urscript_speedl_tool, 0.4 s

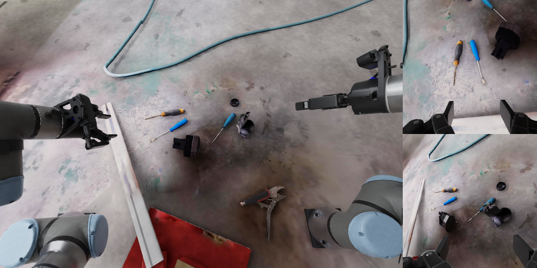R 297 425 271, -55 77 32, 83 45 33, 88. L -297 517 248, 32 87 37, 35 25 -90, 67. Camera 785, 0 92 39, 100 0 0

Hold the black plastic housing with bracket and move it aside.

speedl(in_tool([-0.027, -0.127, 0.162, 0.45, -0.03, -0.07]), a=5) # right
rq_move(0) # right
speedl(in_tool([0.098, 0.076, 0.222, -0.20, 0.07, 0.66]), a=5) # left
rq_move(61) # left
